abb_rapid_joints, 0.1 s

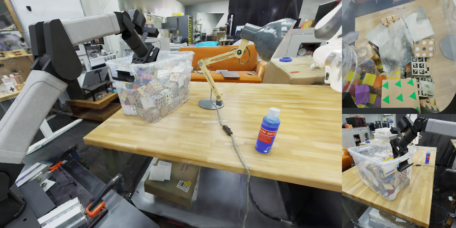R joints 7 140 149 -53 -3 8, 594 90 233, 70 14 -70, 6 -99 -14, 54. Camera 68 -415 391, 71 52 -48, 56 -83 -6
MoveAbsJ [7.1,140.0,149.1,-53.0,-3.2,8.3], vmax, fine, tool0;
g_MoveTo 53.6;

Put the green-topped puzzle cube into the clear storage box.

MoveAbsJ [6.8,141.2,149.3,-53.6,-4.0,9.4], vmax, fine, tool0;
g_MoveTo 36.4;
